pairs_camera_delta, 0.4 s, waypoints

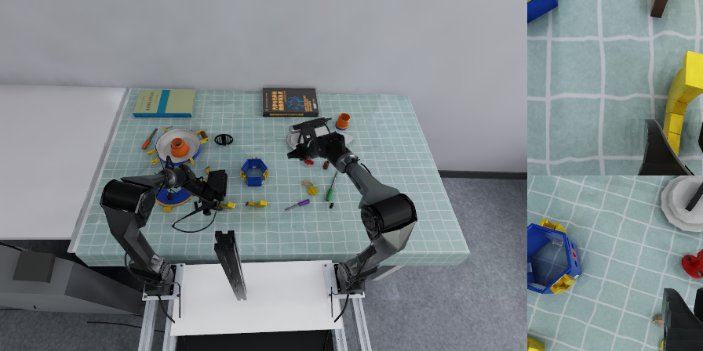R 132 -82 975, -19 2 98, 95 -27 19, 15. L -163 104 1036, 41 48 78, -2 86 -52, 32. Camera 968, 2 -52 -85

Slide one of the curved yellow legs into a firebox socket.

R: position x=+0 y=+0 z=+0 grip=+1 | L: position x=+0 y=+2 z=+5 rotation rx=+0.0 ry=-0.2 rz=+0.4 grip=-1
